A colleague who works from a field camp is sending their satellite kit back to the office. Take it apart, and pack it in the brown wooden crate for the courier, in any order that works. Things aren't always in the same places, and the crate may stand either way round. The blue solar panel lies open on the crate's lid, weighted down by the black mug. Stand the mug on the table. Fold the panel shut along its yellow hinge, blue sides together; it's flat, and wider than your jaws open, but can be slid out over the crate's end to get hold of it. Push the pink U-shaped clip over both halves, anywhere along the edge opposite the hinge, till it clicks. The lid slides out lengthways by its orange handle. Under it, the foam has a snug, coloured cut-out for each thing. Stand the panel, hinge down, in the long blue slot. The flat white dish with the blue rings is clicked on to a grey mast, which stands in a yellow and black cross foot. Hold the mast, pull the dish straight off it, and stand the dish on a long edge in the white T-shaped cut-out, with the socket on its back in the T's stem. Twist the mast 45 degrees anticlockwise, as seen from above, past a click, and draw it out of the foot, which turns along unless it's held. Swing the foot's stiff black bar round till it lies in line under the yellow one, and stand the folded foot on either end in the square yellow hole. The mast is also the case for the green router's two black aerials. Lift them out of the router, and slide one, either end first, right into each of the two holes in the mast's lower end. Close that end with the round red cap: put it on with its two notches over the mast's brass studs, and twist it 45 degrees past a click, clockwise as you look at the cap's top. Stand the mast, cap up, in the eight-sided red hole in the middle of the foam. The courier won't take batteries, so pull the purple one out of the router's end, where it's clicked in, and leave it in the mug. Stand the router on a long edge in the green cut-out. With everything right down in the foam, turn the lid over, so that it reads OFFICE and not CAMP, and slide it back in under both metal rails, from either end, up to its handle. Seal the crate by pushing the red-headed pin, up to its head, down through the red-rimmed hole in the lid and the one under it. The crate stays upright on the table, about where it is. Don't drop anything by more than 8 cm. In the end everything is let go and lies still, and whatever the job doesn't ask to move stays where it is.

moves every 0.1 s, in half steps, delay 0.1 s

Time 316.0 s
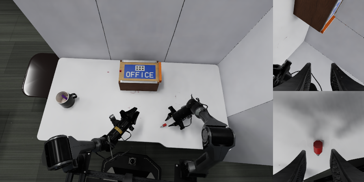C568 R549743292456587477544499410032 L501704303562519576467418547026

R477540490
R484526495
R490512499
R496502502
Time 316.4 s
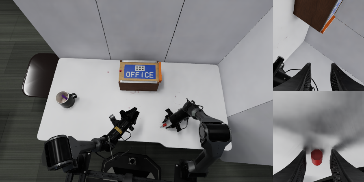C568 R546748290456587478544499410032 L501704303562519576467418547026

hold
hold
hold
R498502500500498502467
R498502500500498502467
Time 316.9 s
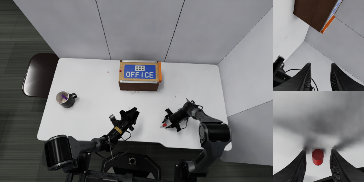C568 R546748290455587478544500410025 L501704303562519576467418547026

R500502498500498500483
R502502498500500500487
R500502498500500500487
R500502498500500500487
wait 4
R500476500
R498448504502498500490
R490426523512490501490
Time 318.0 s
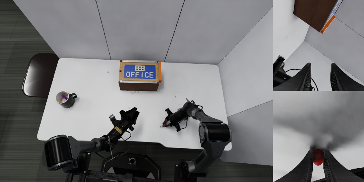C568 R546747291455587478544500410014 L501704303562519576467418547026

R479410542522484504490
R467408565536474503490
R460410577544466503490
R449416590554458500490
